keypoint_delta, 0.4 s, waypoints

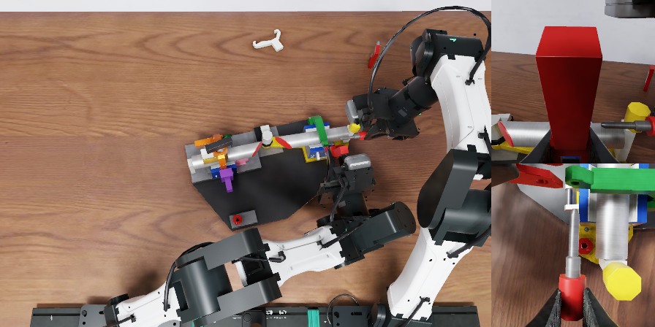R 258 783 333, -39 91 -14, -16 8 98, 15. L 180 767 281, -17 12 98, 99 -1 17, 19. Camera 908, 0 95 32, 100 0 0

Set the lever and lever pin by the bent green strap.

R500500500498501515502499485 L497510501482502497520501504
